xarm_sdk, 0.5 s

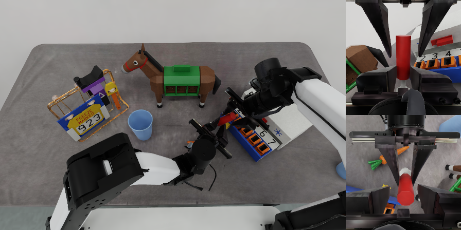R 314 -173 145, 13 46 -88, 53 72 45, 45. L 319 -153 116, 84 -53 -14, -53 -71 -46, 22. Camera -5 8 695, 52 -1 -85, -1 -100 0
right.set_servo_cartesian([314.3, -172.9, 145.1, 152.7, -8.6, 148.3])
right.set_gripper_position(436)
left.set_servo_cartesian([318.5, -152.7, 116.1, -107.5, -61.3, -106.7])
left.set_gripper_position(209)

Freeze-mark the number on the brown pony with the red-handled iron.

right.set_servo_cartesian([315.6, -170.2, 143.3, 153.0, -8.3, 148.6])
right.set_gripper_position(3)
left.set_servo_cartesian([318.5, -152.6, 115.8, -107.6, -61.3, -106.6])
left.set_gripper_position(0)
